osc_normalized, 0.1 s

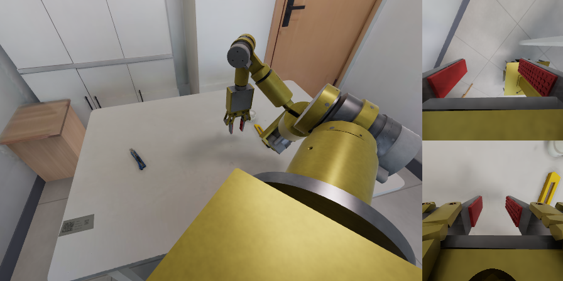R 330 -631 62, 0 0 -100, -59 -81 0, 41. L 411 426 67, 0 -2 -100, -1 -100 2, 83. Base. Head -54 46. Camera 36 -52 644, 42 -56 -71, -81 -59 0

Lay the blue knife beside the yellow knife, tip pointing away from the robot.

[0.122, 0.124, 0.014, 0.000, 0.006, 0.034, -0.06, 0.000, 0.000, 0.000, 0.000, 0.000, 0.000, -1.00, 0.000, 0.000, 0.000, 0.000, 0.000]
